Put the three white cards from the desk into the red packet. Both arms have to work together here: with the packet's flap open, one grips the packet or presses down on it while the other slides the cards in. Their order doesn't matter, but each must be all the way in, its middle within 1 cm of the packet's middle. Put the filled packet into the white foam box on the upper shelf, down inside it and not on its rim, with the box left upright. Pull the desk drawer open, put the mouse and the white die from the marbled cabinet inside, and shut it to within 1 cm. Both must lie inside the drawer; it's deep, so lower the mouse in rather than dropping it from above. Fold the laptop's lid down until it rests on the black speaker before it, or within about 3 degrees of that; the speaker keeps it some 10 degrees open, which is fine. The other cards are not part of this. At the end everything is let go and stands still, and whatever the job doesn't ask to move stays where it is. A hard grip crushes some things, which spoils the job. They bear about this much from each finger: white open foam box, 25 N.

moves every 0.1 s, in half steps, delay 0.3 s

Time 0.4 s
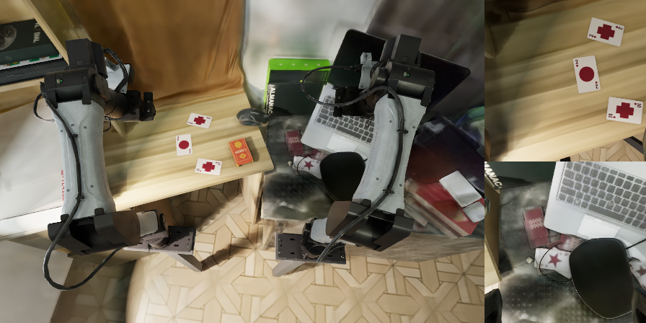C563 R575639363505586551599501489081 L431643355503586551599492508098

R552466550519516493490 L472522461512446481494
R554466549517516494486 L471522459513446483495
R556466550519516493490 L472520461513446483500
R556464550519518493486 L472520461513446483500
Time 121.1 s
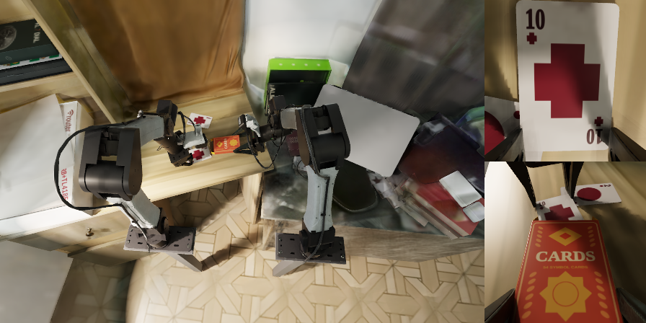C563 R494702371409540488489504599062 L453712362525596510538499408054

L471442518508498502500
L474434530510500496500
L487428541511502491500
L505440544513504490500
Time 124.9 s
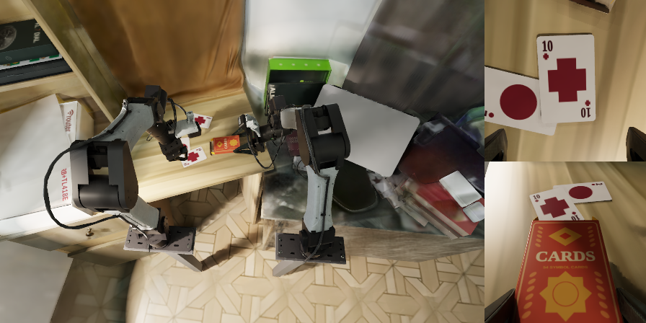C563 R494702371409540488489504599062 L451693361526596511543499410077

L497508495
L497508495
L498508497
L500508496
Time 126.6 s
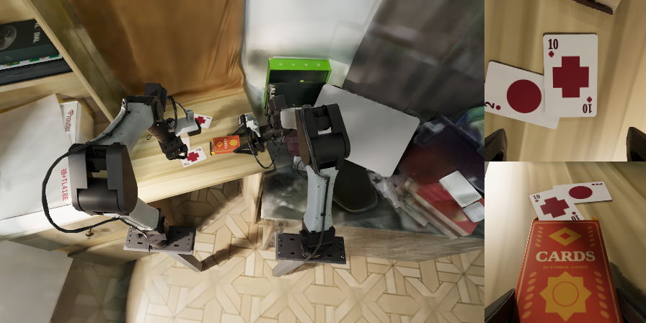C563 R494702371409540488489504599062 L451694361524597511544499410077

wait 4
L495522496
L492544491497500499500
L488560484
L488562484
L488560488
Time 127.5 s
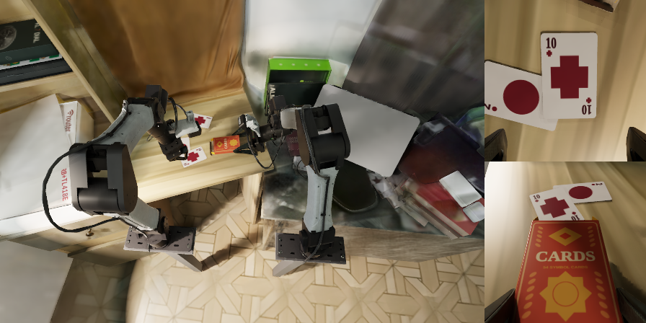C563 R494702371409540488489504599062 L451697360524597510544499410077

L490558495
L493548497
L495538499
L494520501500500500495
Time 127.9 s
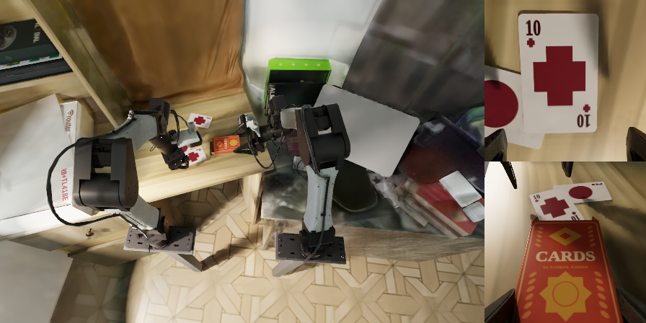C563 R494702371409540488489504599062 L450708358524597509544498410077

L495512499499500498495
L494512494497500499493
L495512491495502499493
L495512489495502499493
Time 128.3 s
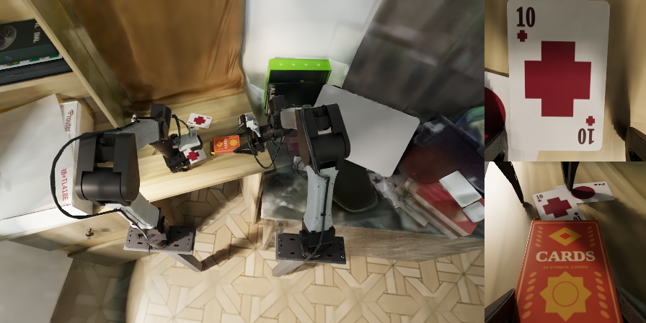C563 R494702371409540488489504599062 L450712359524597511545499410073

L497510488495500499493
L497510488495500499493
L499510487495500499493
L500510488495500499493
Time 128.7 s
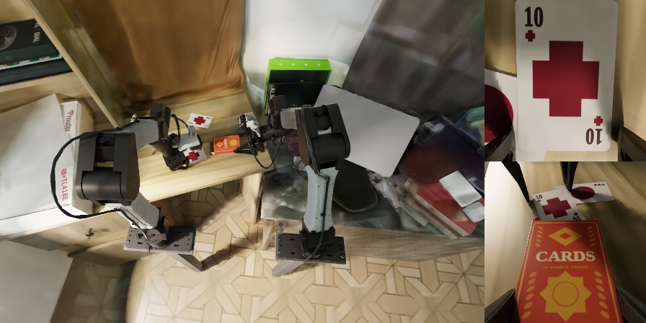C563 R494702371409540488489504599062 L449712360524596512544501410064

L502510487493500500493
L501510486493500500493
L501508486493500500493
L501510486493500500495
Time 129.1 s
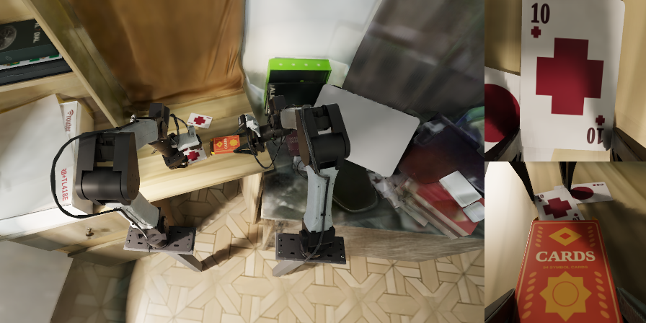C563 R494702371409540488489504599062 L449712360524596513544501410056

L502510487493498500506
L501504490495498499500
L502498496497500499500
L502490499500500500500
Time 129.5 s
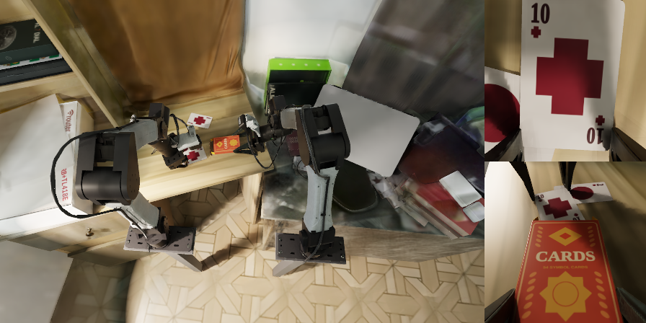C563 R494702371409540488489504599062 L449712360524596513544501410056

L502484503
L500472504
L501462509504498500500
L483450515507498500500
L465436519508498502500
L482432536510506496500
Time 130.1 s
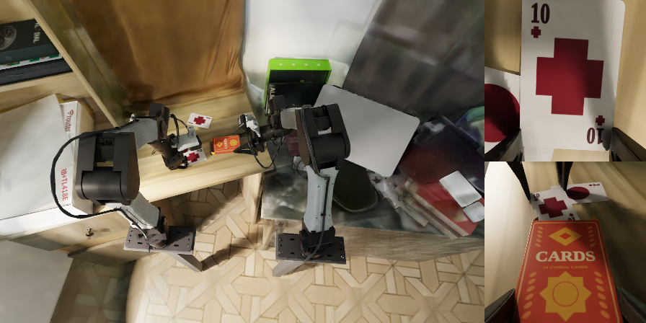C563 R494702371409540488489504599062 L449712358524597508544497410056

L506432560517512494500
L522440564518514491500
L527460549514512492500
L529468543514510492500
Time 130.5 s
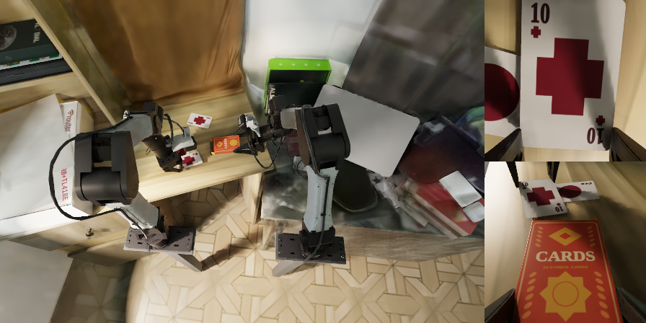C563 R494702371409540488489504599062 L446707356525597502544490411056

L529470541515508493500
L528470542516506495500
L527470540516504495500
L527470540516502495500
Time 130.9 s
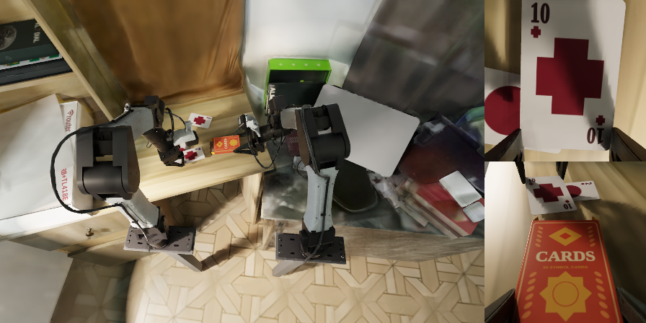C563 R494702371409540488489504599062 L449707358528596499540487409056

L522470543517502497500
L517468543517500497500
L513466544517500497500
L513466544517500497500
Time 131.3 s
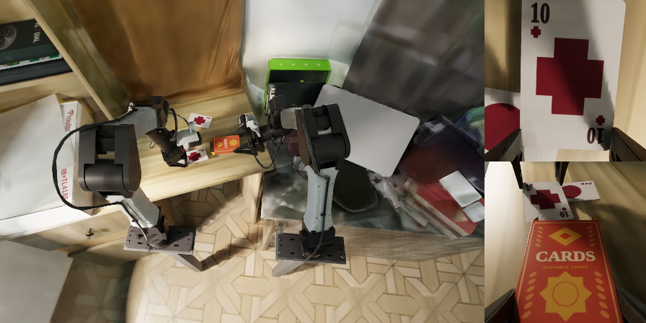C563 R494702371409540488489504599062 L451707358529596497538486408056

L512466542518500498500
L511466540518500498500
L508470533515500498500
L505478520511500498500
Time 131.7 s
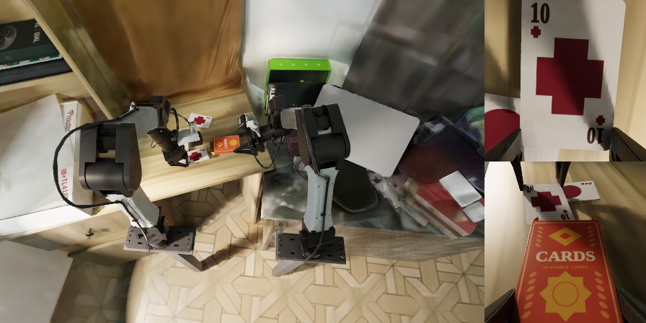C563 R494702371409540488489504599062 L452707359530596498538487408056

L503484512508500498500
L501486506506500499500
L500490504
L499494503
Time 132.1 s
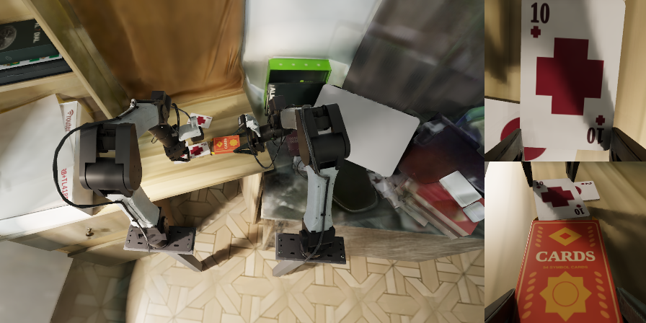C563 R494702371409540488489504599062 L453705362530595502538490408056

hold
hold
hold
L500506500502492496508
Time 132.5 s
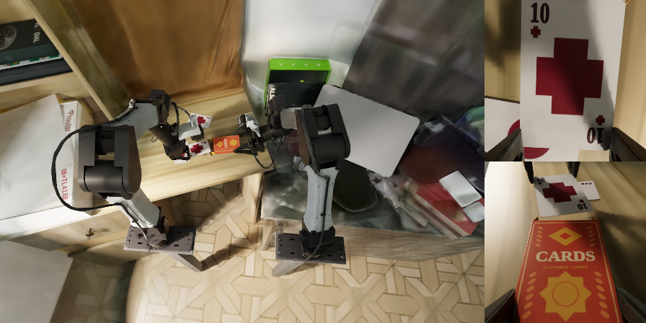C563 R494702371409540488489504599062 L453703363531595504538492408056

L500512500506484491500
L501516490502486492500
L500524474492490495500
L502524476489494497500
L504522479490494499500
L511520479490496499500
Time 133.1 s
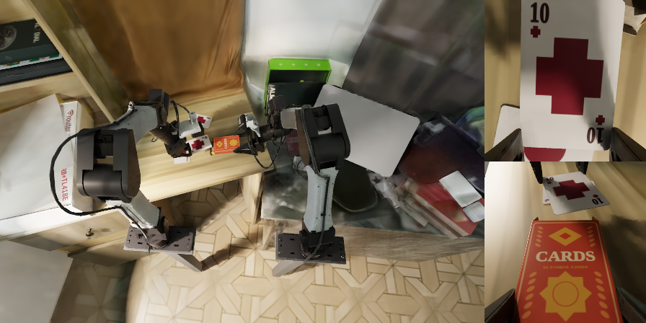C563 R494702371409540488489504599062 L454703366533593512541497409056

L515520479490496499500
L520520476490498499500
L519520477491498501500
L511522472491498501500
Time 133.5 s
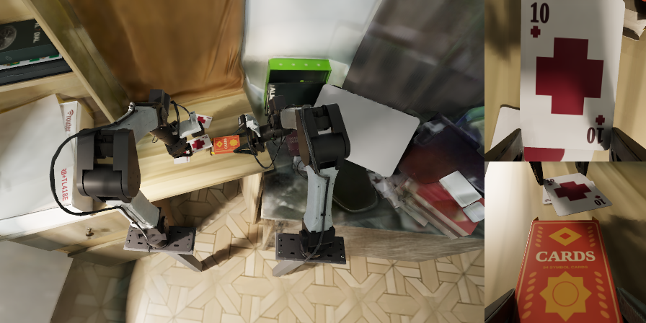C563 R494702371409540488489504599062 L455703366534593513543497410056

L505522466489498502500
L500520462489498502500
L499520461489500502500
L499520463492502502500
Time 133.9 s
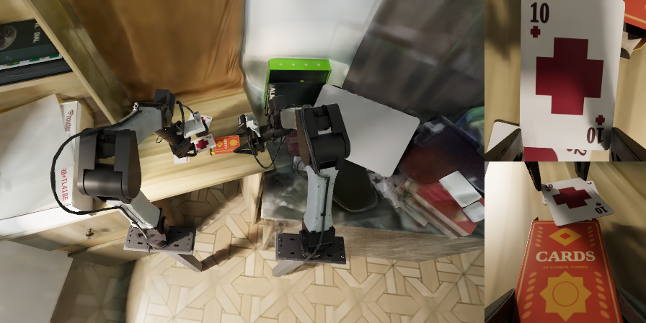C563 R494702371409540488489504599062 L458703366534593513544496410056

L498520466492504502500
L498520471492508502500
L498522478492512502500
L497522480492516502500
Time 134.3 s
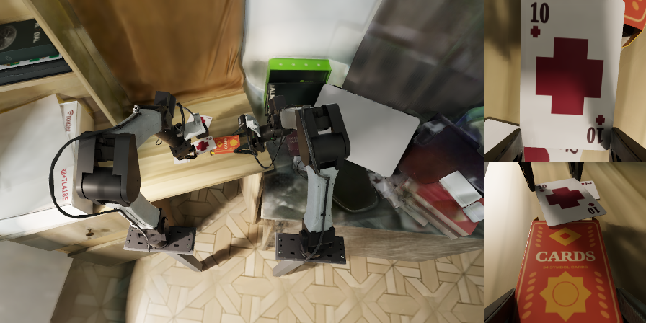C563 R494702371409540488489504599062 L458703364534593513544496410056

L498522485492518502500
L498520489491520501500
L498520497491520501500
L497520499492520502500
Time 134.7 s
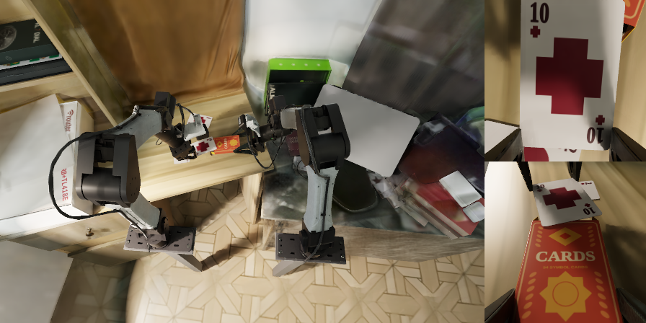C563 R494702371409540488489504599062 L458703363535593512539497408056

L498520501494522501500
L501520502494522501500
L501520502494522501500
L501520497492516502500
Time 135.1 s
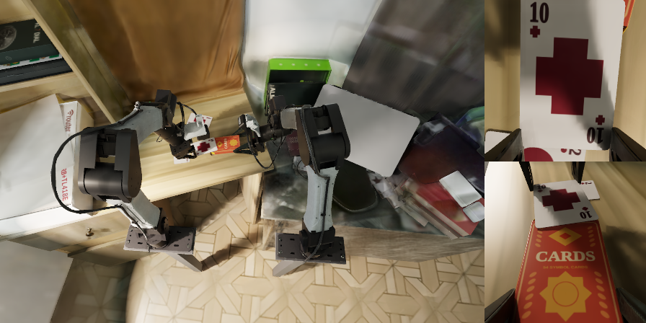C563 R494702371409540489489504599062 L459703365536593509530497405056

L498520492491510501500
L496520490491506501500
L495522489491504501500
L497522488491502501500
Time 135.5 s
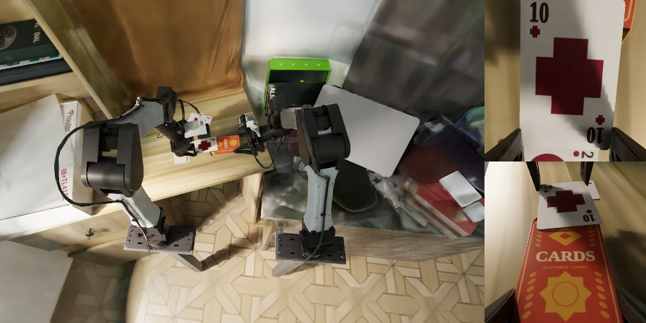C563 R494702371409540488489504599062 L459703367536593507523498403056

L496522486489502502500
L497518488491502501500
L495514491494502501500
L497508495
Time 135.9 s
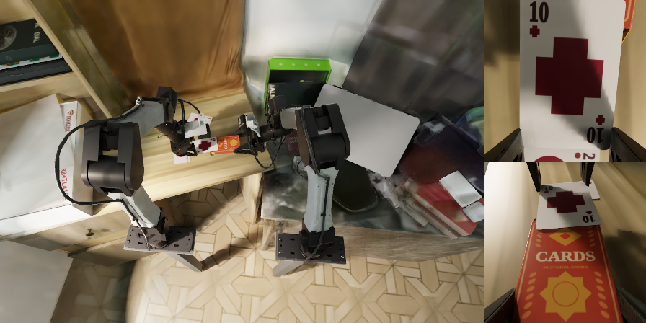C563 R494702371409541489489504599062 L459703367537593506522497403056

L496504498
L496502498
L496502498
L496502498
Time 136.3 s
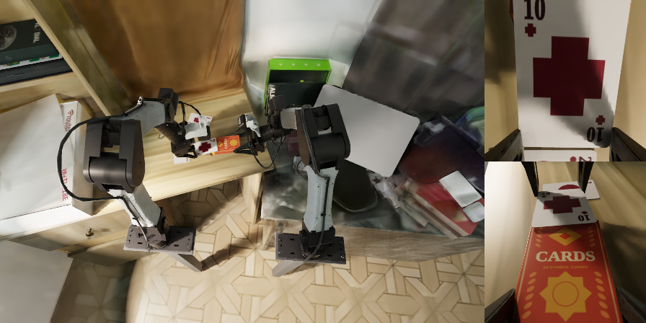C563 R494702371409540489489504599062 L459705366537593503521495402056

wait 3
L487502498
L479504496
L475504497
L480502494497492507500
L484500489493486511500
L487500489491482512500
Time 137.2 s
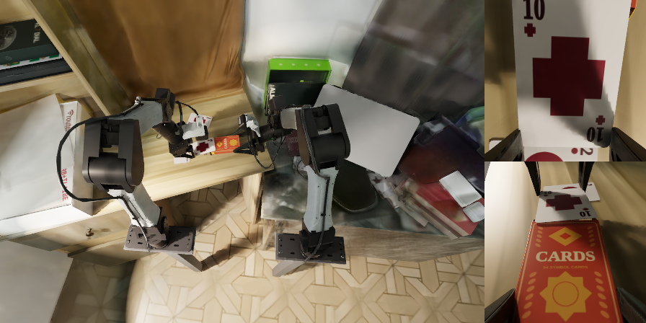C563 R494702371409539488489504599062 L456705366536593503522495403056

L487496489492474517500
L487492489491468520500
L489488493493470519500
L495486499498478513500
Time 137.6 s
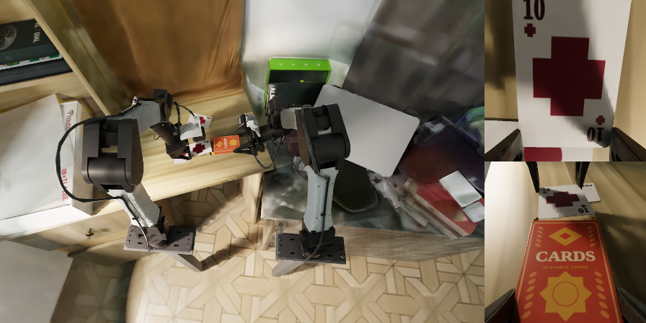C563 R494702371409539488489504599062 L453706364531595501529491405056

L499484505504486507500
L502482508505492504500
L504482507507496503500
L507482507508498502500
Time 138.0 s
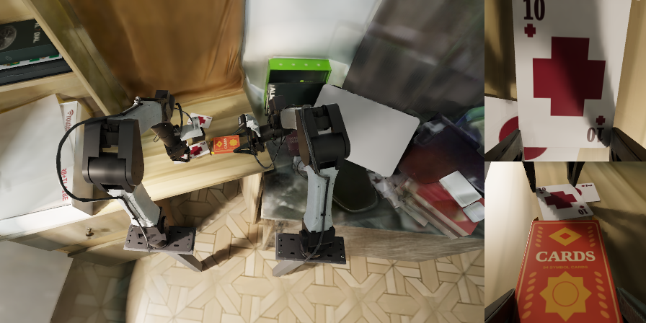C563 R494702371409539488489504599062 L452707362524597498541488410056

L508482509508500502500
L506484506505500501500
L502490503
L501492506
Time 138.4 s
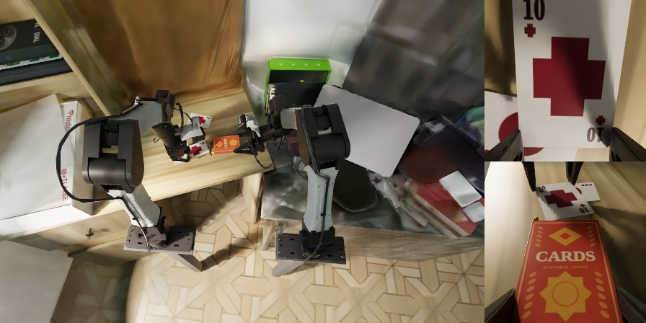C563 R494702371409540488489504599062 L452706362523597499542489410056

L501494506
L501496506
L500496504
hold
